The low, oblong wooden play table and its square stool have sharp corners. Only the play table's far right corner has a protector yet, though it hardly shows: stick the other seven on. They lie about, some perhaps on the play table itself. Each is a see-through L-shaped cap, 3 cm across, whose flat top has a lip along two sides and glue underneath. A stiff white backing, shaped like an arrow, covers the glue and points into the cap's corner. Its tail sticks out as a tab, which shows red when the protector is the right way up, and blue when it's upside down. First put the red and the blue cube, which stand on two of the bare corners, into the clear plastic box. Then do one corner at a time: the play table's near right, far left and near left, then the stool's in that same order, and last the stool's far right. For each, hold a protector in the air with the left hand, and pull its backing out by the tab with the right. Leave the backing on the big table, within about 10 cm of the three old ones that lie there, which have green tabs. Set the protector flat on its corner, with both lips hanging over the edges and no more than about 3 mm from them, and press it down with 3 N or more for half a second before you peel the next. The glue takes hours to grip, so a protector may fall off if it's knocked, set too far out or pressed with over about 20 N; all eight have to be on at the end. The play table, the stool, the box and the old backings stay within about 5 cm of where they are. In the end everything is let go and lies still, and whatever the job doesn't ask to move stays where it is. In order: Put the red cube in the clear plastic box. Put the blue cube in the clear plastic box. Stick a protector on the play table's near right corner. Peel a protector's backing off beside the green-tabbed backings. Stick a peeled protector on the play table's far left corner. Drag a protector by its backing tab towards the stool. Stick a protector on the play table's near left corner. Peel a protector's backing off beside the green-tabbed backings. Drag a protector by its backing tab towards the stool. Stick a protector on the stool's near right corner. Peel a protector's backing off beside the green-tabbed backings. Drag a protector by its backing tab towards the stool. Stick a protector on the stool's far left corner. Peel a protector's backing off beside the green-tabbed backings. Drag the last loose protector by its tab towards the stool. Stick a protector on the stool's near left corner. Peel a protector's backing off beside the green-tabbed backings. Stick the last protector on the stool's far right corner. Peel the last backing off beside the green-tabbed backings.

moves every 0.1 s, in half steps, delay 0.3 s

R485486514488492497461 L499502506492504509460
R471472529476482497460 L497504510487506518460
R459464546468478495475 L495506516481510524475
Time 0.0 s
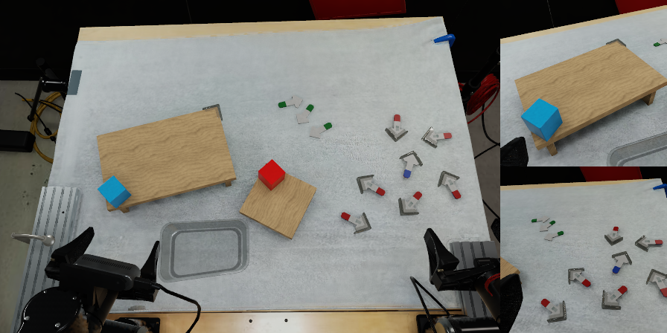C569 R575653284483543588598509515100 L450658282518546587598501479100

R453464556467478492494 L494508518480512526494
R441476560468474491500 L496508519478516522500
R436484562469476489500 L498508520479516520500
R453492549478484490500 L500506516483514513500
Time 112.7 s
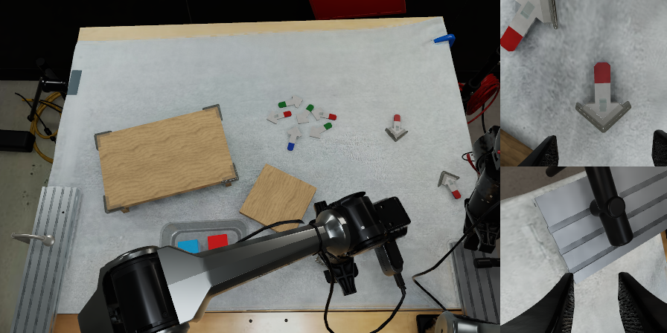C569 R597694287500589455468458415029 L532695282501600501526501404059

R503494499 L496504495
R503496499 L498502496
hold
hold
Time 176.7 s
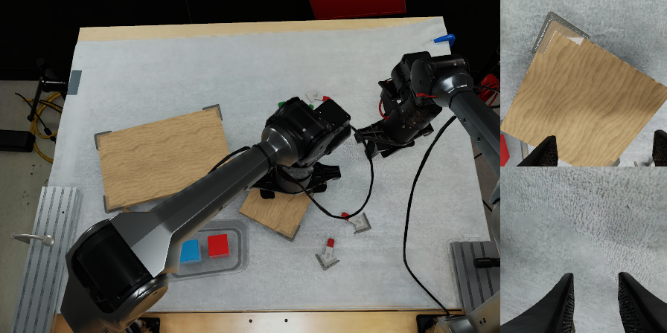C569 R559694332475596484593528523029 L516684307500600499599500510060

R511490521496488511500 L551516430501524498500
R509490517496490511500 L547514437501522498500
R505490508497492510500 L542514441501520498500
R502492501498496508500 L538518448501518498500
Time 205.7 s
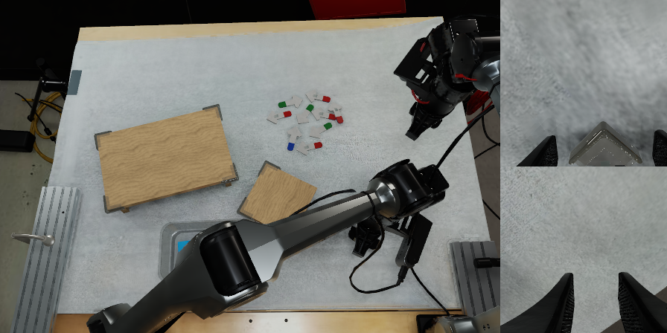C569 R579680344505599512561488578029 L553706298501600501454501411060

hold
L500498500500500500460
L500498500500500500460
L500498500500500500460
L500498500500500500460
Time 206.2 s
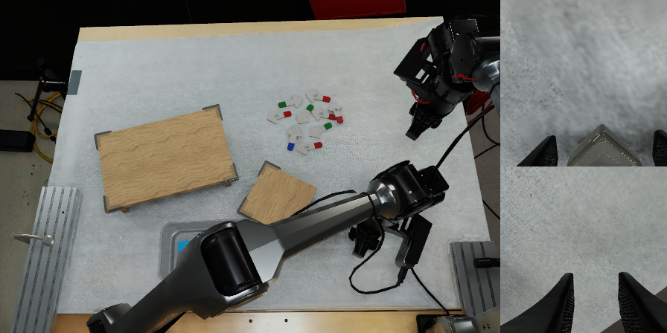C569 R579680344505599512561488578029 L553706298501600501454501411053

L500498500500500500460
L500496500500500500460
L499482502
L498470503498498499490
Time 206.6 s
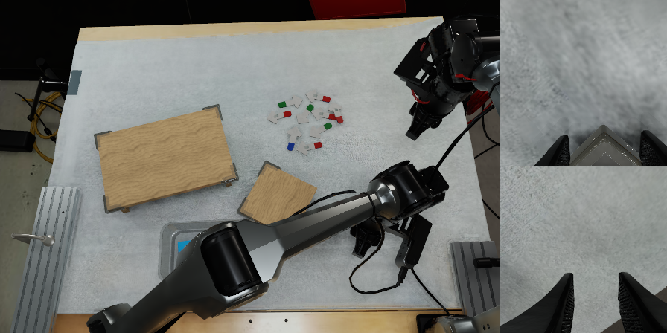C569 R579680344505599512561488578029 L553706298501600501454501411044

L496464502498496499490
L495466501
L494468503498494499490
L494466506499494497490
L494464506499494497490
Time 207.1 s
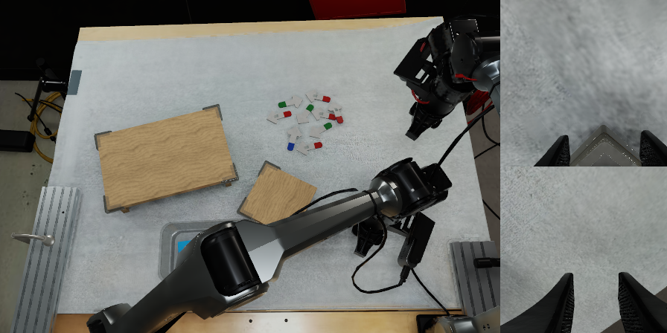C569 R579680344505599512561488578029 L554704297501600500454500411044

L493464508501492498490
L493466508501492498490
L493472508501492498490
L495478509501494498490
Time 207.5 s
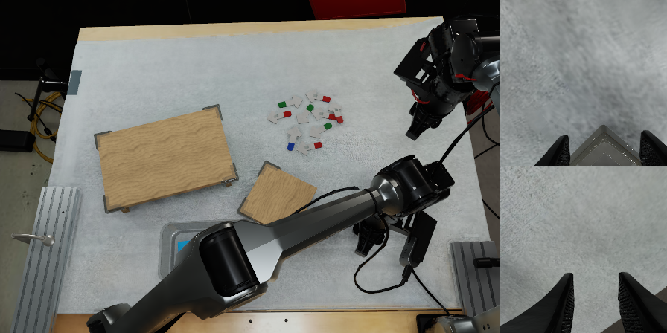C569 R579680344505599512561488578029 L554701297501600499455500411044

L495482509
L495484509
L495484509
L495484509
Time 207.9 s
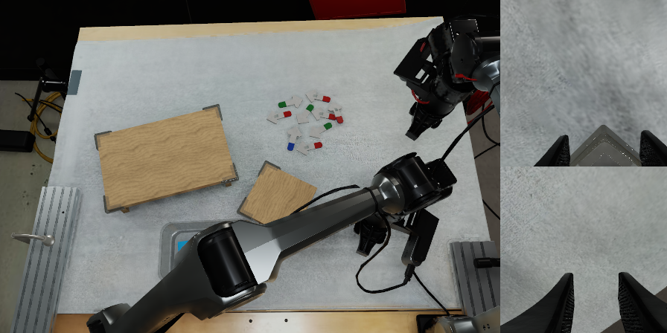C569 R579680344505599512561488578029 L553699297501600499456500410044

L495486509
L497490505
L498496503
hold
hold
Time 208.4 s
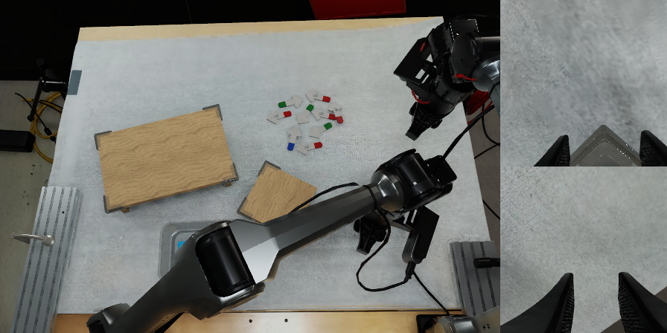C569 R579680344505599512561488578029 L553697298501600499457500410044

hold
L491488507495486497490
R502500501 L485474514491470495490
L476470521488458493490
L468472530485454494490
L466480533485454494490
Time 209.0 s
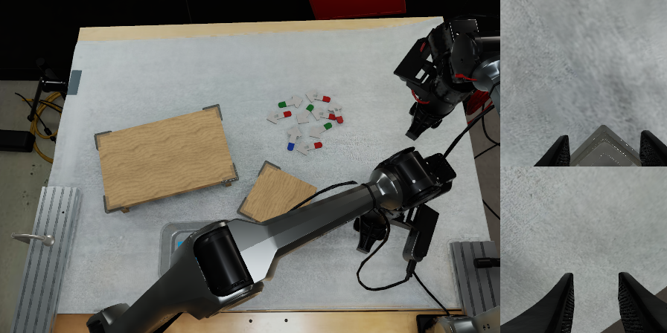C569 R579680344505599512561488578029 L553696298502600499461500408044

L463486531484454495490
L461492530484454495490
L463492531485454494490
L466492531485454494490
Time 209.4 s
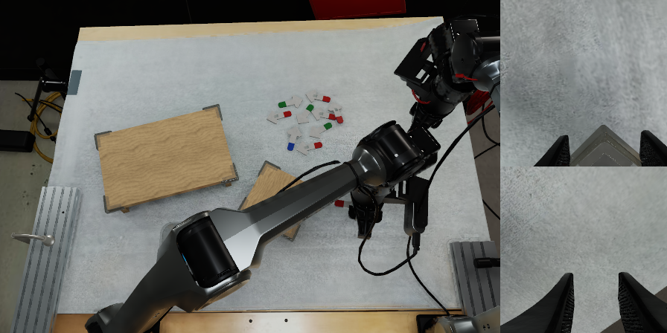C569 R579680344505599512561488578029 L548691304508599494485495401044

L469492533486454492490
L470492536487454490490
L470494536487454490490
L470494536487454490490
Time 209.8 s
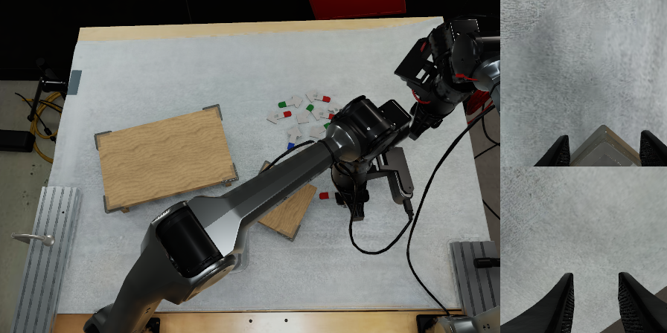C569 R579680344505599512561488578029 L541688310512599489512487402044

L470492536487454490490
L470492536487454490490
L470492538487454490490
L470492538487454490490
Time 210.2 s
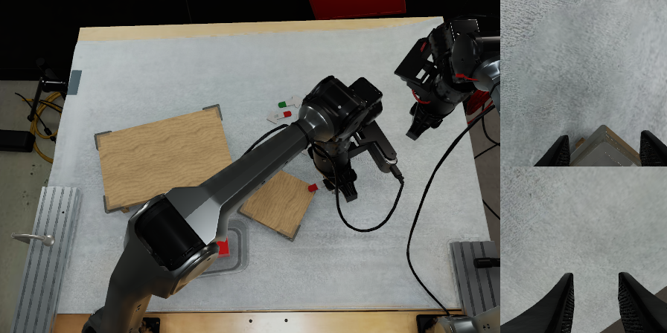C569 R579680344505599512561488578029 L535686316520597487537480409044

L470492538487454490490
L470492536487454490490
L471492537487454490490
L470492538487454490490
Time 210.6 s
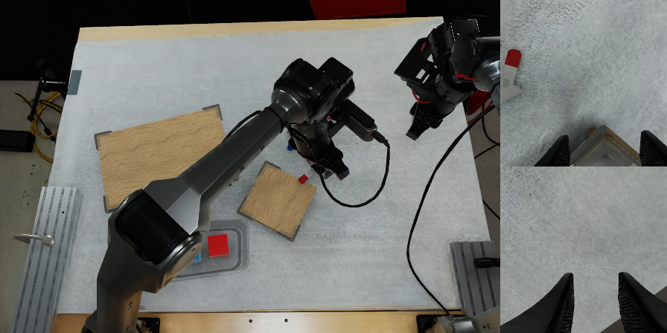C569 R579680344505599512561488578029 L529684322527595486559472424044

L470492538489456491490
L470490538489456491490
L470490538489454491490
L470490538487454490490
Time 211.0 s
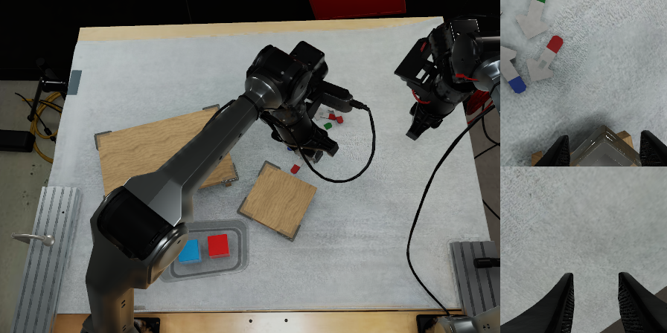C569 R579680344505599512561488578029 L524682328535593488575465444044

L468492539487454490490
L468492539487456490490
L468492539489456491490
R470496492512506500500 L475492534492462490490
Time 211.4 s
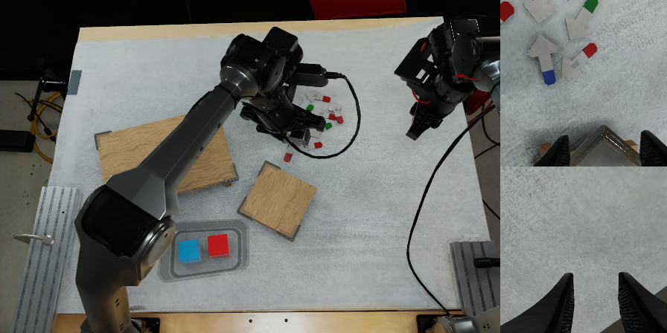C569 R579680344505599512561488578029 L518680334540591492586459468044

R442494484522512502500 L481494528493468491490
R432492481526514504500 L488496521495476492490
R422488482530516504500 L495500513496486495490
R420488483533518503500 L499502506499494497490
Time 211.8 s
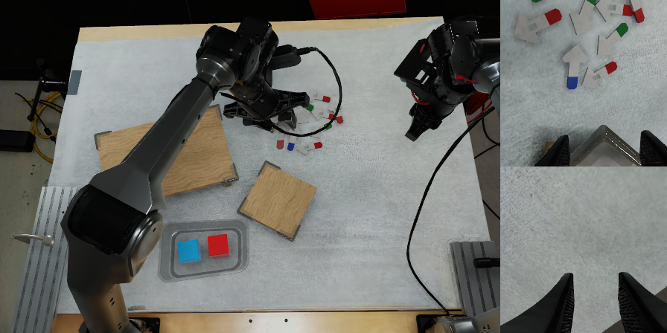C569 R577680343505599513563486577029 L512678340545589497589455493044

R427488482531518502500 L502504504
R424488483532518505500 L503504502
R422486482532520505500 L503504502
R429486483530518504500 L503504502
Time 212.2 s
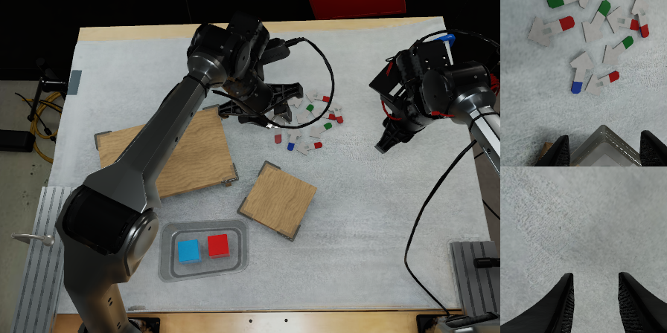C569 R565679339506596527569477569029 L510677342547589499589453501044

R427486482532518505500 L503502502
R424484479535520504500
R428486481532520505500
R426484480532520505500
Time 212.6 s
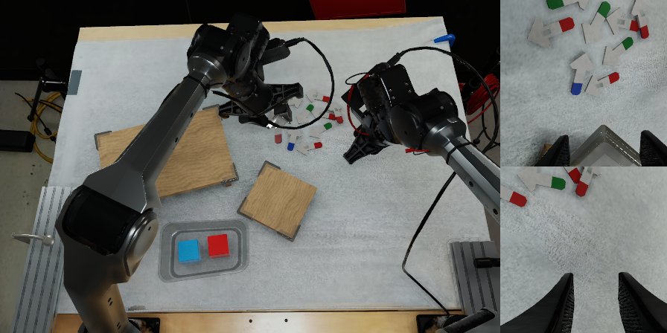C569 R553678335507591541575468558029 L511678342547588500588453501044

R424484479534520506500
R431484480532518505500
R429488479532520505500
R425492477532522505500
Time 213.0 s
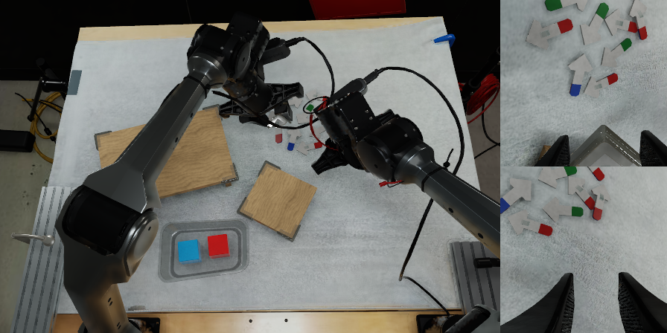C569 R541676332511583554580460545029 L511677342547588500588453501044

R429494479529520506500
R425488481532520505500
R422486482534520506500
R430488482530518504500
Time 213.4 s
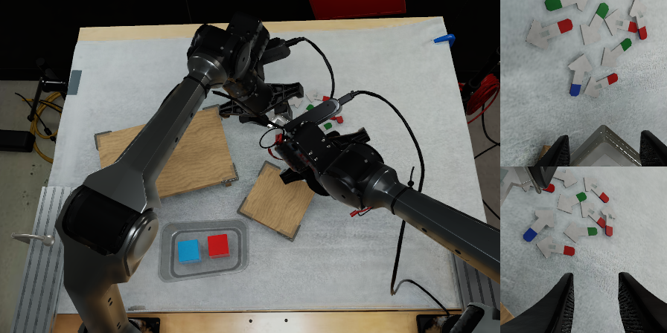C569 R529674328516574566584455530029 L511677342547588500588453501044

R437500493528518503500
R443508506527518502500
R454510510524516503500
R476514516518510501500
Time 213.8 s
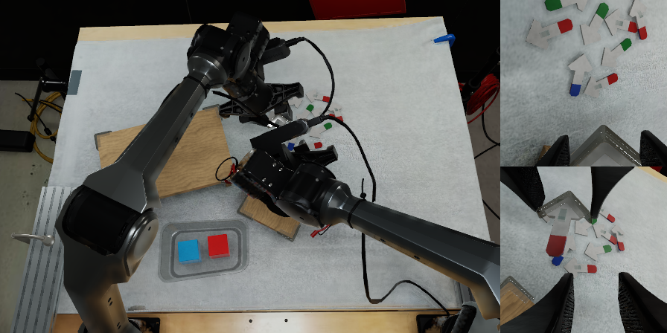C569 R516673325520562576588454514029 L511677342547588500588453501044

R492514521513506501500
R499512525509504501500
R502512524509504501500
R507514520505504499500
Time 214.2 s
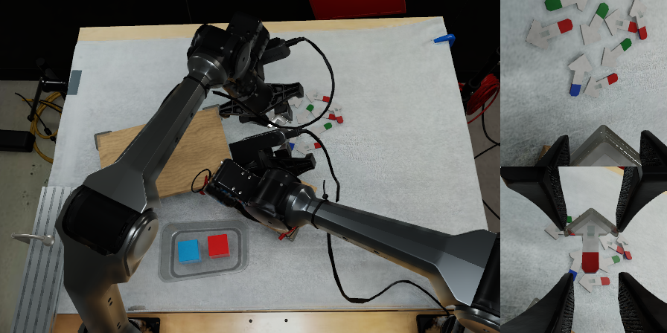C569 R510675327525554580589454503029 L511677342547588500588453501044

R506514517
R507514516
R507514516
R506514513
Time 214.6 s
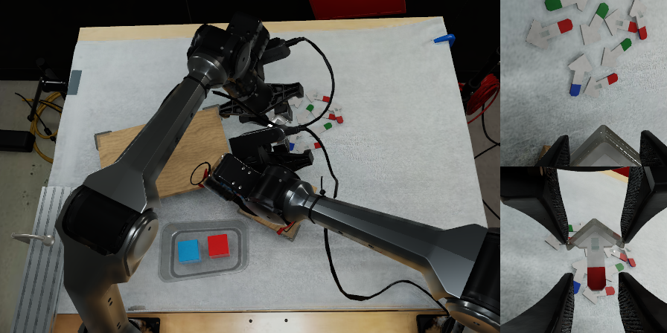C569 R510676330526552581589455500029 L511677342547588500588453501044

R505512508
R503510502
R503508499
R503506499
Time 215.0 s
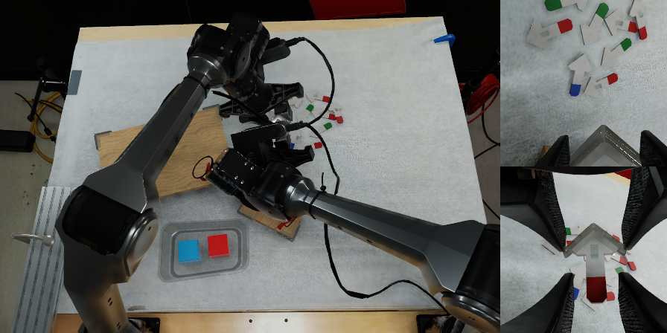C569 R510677333527551582589455499029 L511677342547588500588453501044

R503506499
R502506501
R502506501
hold
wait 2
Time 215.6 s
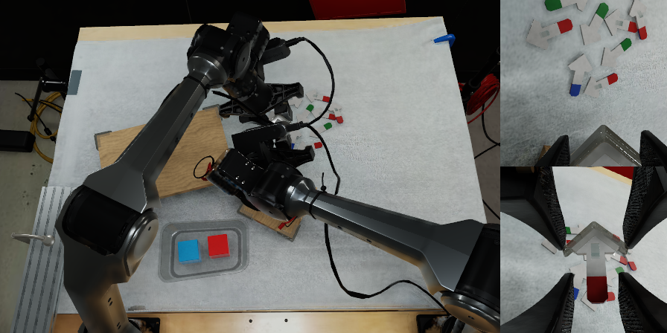C569 R511678333527551582589455499029 L511677342547588500588453501044

hold
hold
R503498499500500500472 L501502498
R504498500500500500472
